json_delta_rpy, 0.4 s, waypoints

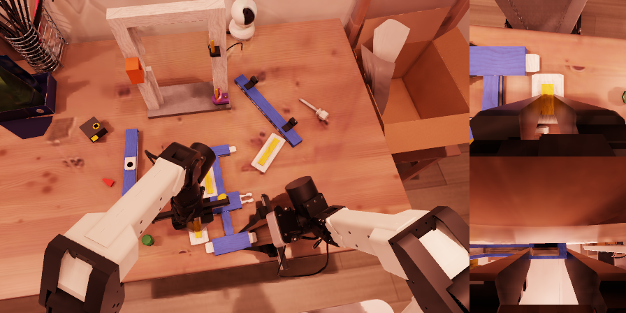R 254 -51 14, -6 87 -50, -100 -7 1, 38. L 298 61 24, -33 -2 -94, -6 100 0, 15. Camera 152 -4 752, 40 -7 -91, -16 -99 0

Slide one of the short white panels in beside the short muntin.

{"right": {"position": {"x": 0.0, "y": -4.6, "z": -8.6}, "rotation": {"roll": -2.4, "pitch": 0.1, "yaw": -1.0}, "grip": 0.00}, "left": {"position": {"x": -0.9, "y": -3.4, "z": 0.5}, "rotation": {"roll": -0.2, "pitch": 0.1, "yaw": 0.2}, "grip": 0.00}}
